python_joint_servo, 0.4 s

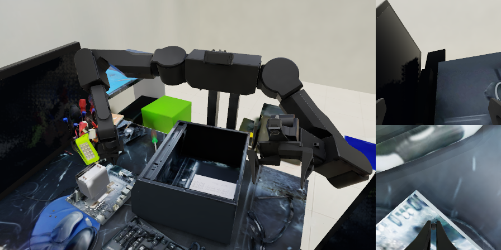R joints -69 84 111 -117 111 6 -55, 343 -393 33, -1 -1 -100, -57 82 0, 5. L joints 39 -43 -38 136 11 36 -81, 539 217 333, 96 -2 -28, -10 -95 -29, 99. Torso joints 40. Base. Camera 958 141 744, -78 -26 -56, -31 95 0
right.servo_j([-1.203, 1.462, 1.942, -2.046, 1.935, 0.099, -0.961])
right.gripper.move(0.005)
left.servo_j([0.687, -0.752, -0.669, 2.373, 0.200, 0.622, -1.408])
left.gripper.move(0.099)
torso.move(0.040)
base.move(0.000, 0.000, 0.000)

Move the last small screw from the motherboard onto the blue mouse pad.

right.servo_j([-1.211, 1.473, 1.937, -2.054, 1.934, 0.096, -0.964])
right.gripper.move(0.000)
